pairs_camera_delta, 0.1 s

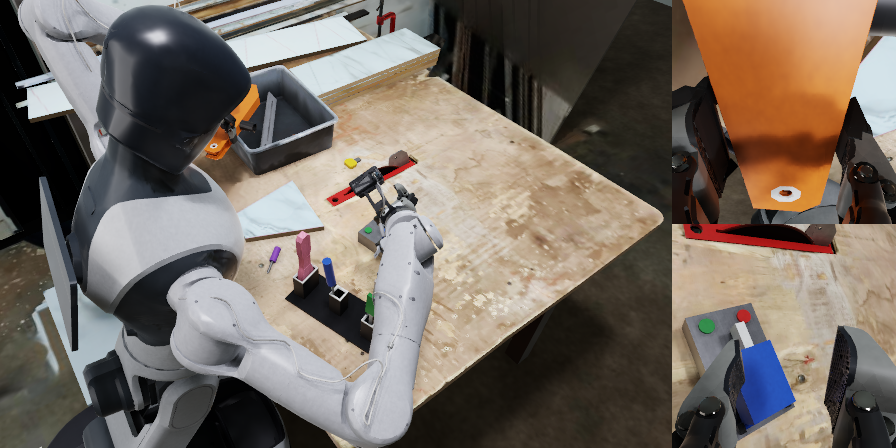R 127 -57 1170, -7 -39 92, 81 -56 -17, 49. L -313 -238 1392, 6 61 79, 96 18 -21, 60. Camera 1037, 0 -69 -73

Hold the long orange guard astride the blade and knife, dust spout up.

R: position x=-8 y=-3 z=+8 rotation rx=+2.0 ry=+0.8 rz=-12.4 grip=-1 | L: position x=+47 y=+21 z=-8 rotation rx=+0.6 ry=+10.0 rz=+9.2 grip=-41
